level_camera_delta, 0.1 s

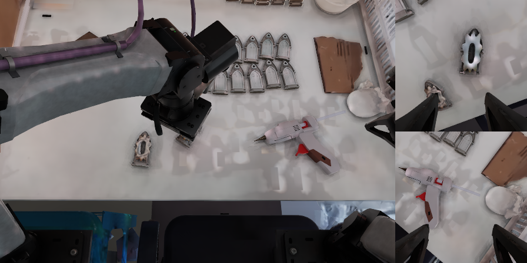R 361 515 239, -32 87 38, 78 1 63, 69. L -9 574 243, 3 100 6, 88 0 -47, 49. Camera 663, 5 93 37, 100 -5 0

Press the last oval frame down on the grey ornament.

R500500500500500500501 L469462486517485492501
